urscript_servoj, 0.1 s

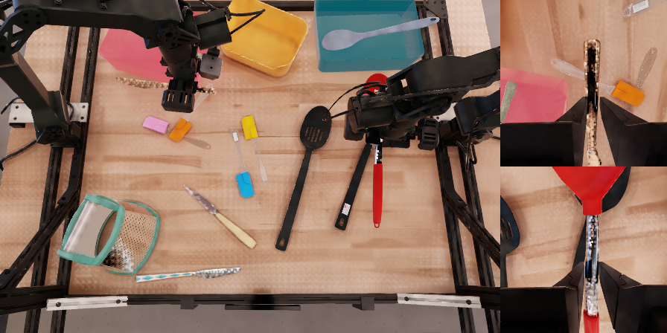R joints 9 79 50 -63 -4 107, -44 -256 86, -6 -2 -100, -15 -99 3, 13. L joints 17 100 73 -63 0 23, 88 161 94, 0 -2 -100, -99 11 0, 12. Camera -300 27 831, 27 0 -96, 0 -100 0
servoj([0.1615, 1.3820, 0.8800, -1.0962, -0.0666, 1.8753]) # right
rq_move(214) # right
servoj([0.2933, 1.7522, 1.2769, -1.0927, 0.0071, 0.4018]) # left
rq_move(216) # left

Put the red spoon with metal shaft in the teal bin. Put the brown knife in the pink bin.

servoj([-0.1491, 1.4957, 1.0260, -1.1693, -0.0728, 1.3215]) # right
rq_move(255) # right
servoj([0.4142, 1.7283, 1.2913, -1.1123, 0.0227, 0.7094]) # left
rq_move(255) # left
